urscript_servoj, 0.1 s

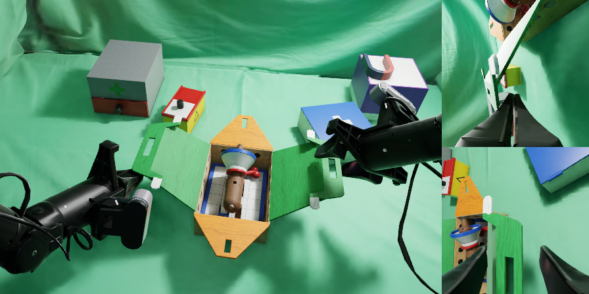R joints 8 89 -47 60 31 -30, 344 -148 119, 44 50 -75, -4 -82 -57, 53. L joints -20 79 -6 4 -49 91, 277 180 102, 85 -38 -36, -33 14 -93, 0. Camera -130 16 575, 72 5 -69, 10 -99 4
servoj([0.1329, 1.5608, -0.8195, 1.0547, 0.5358, -0.5273]) # right
rq_move(119) # right
servoj([-0.3519, 1.3835, -0.1048, 0.0616, -0.8514, 1.5925]) # left
rq_move(255) # left

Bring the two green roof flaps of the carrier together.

servoj([0.2137, 1.5524, -0.8515, 1.0013, 0.4859, -0.4055]) # right
rq_move(117) # right
servoj([-0.3566, 1.2541, -0.2013, 0.1910, -0.6148, 1.5072]) # left
